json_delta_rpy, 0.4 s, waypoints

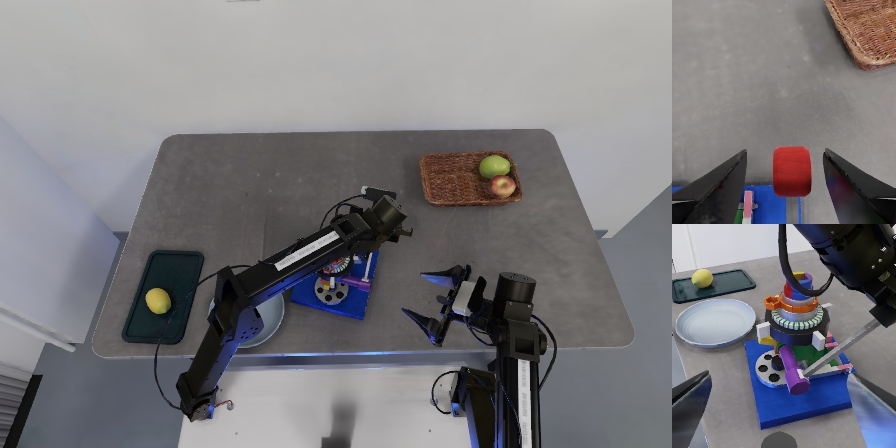R 174 -183 245, 47 82 -32, 87 -50 0, 83. L 385 -118 204, 70 -19 -69, -26 -97 0, 46. Camera -121 -34 986, 53 2 -85, -1 -100 -3

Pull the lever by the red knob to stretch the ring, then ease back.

{"right": {"position": {"x": 0.2, "y": -0.2, "z": -0.2}, "grip": 0.99}, "left": {"position": {"x": 0.1, "y": -0.6, "z": -0.5}, "rotation": {"roll": -0.1, "pitch": 0.2, "yaw": -0.1}, "grip": 0.00}}
